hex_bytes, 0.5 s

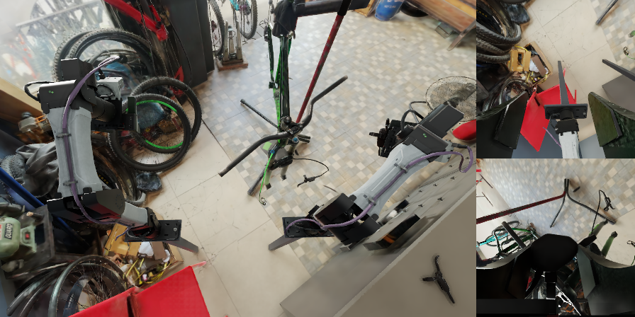R 504 590 379, 48 73 49, -18 63 -76, 62. L -367 584 406, 1 89 46, 100 -1 0, 87. Camera 1908, 1 89 46, 100 -1 0

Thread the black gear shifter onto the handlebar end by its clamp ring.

5406D96999DB72D41CBFE800800800800800800000
